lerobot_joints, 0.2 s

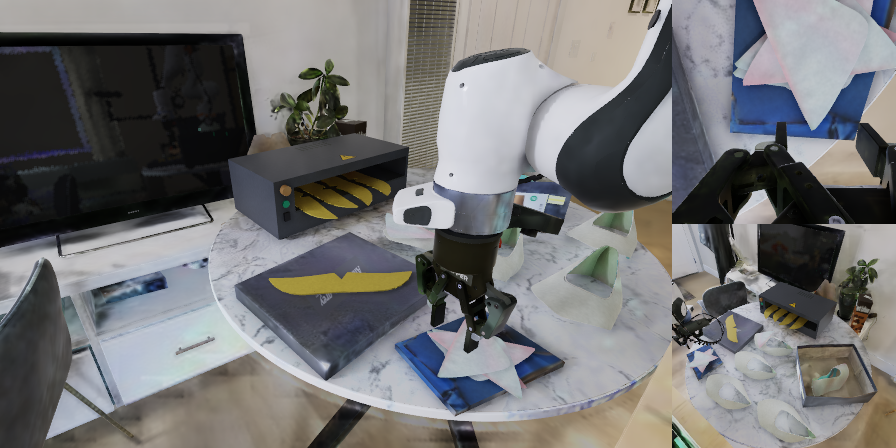R joints 15 18 18 -147 -22 164 -30, 336 265 87, -3 -1 -100, -99 14 3, 55. Camera 144 627 445, 69 -56 -45, -64 -77 -2
{"j1.pos": 15.1, "j2.pos": 18.3, "j3.pos": 18.2, "j4.pos": -147.4, "j5.pos": -21.5, "j6.pos": 164.1, "j7.pos": -29.5, "grip.pos": 63}

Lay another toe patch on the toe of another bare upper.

{"j1.pos": 17.3, "j2.pos": 17.3, "j3.pos": 16.4, "j4.pos": -149.1, "j5.pos": -24.1, "j6.pos": 166.4, "j7.pos": -27.0, "grip.pos": 63}
